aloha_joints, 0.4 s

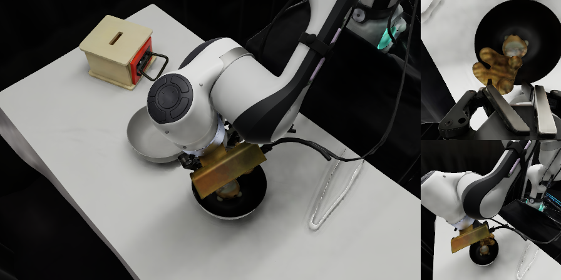R joints 19 40 -17 -93 7 112 104, 584 39 121, -34 -7 -94, 92 -23 -31, 54. Camera 887 346 842, -37 -41 -84, -74 67 0
[0.330, 0.690, -0.294, -1.625, 0.121, 1.947, 1.820, 0.64]

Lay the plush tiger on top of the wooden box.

[0.326, 0.679, -0.289, -1.636, 0.128, 1.950, 1.812, 0.00]
